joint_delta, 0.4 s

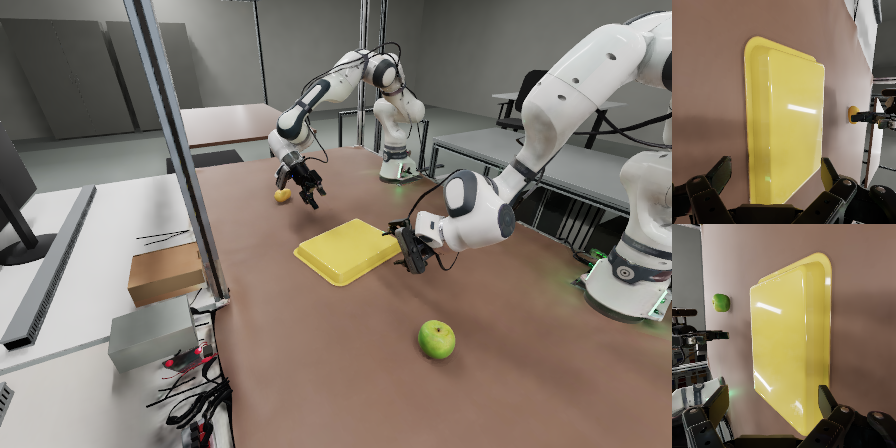R joints 31 38 -24 -102 76 103 -46, 568 -208 125, -22 80 -56, 14 -55 -83, 83. L joints -14 23 -18 -126 -112 152 61, 494 136 108, 22 -78 -59, 15 -57 81, 84. Camera 964 732 624, -38 -78 -50, -90 44 -1

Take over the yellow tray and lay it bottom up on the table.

R498504501504500498500499 L505470497467521500486499
